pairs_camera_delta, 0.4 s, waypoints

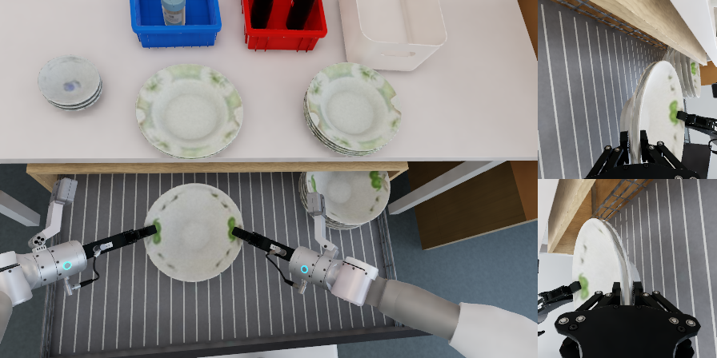R -62 112 820, -83 -28 47, 39 30 87, 12. L -241 104 792, 67 -20 72, 68 -23 -70, 12. Camera 728, 17 -32 -93

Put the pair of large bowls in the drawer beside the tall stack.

R: position x=-20 y=+15 z=+39 rotation rx=+0.0 ry=+0.3 rz=-0.3 grip=-12 | L: position x=-20 y=+13 z=+40 rotation rx=-0.2 ry=-0.3 rz=-0.3 grip=-12
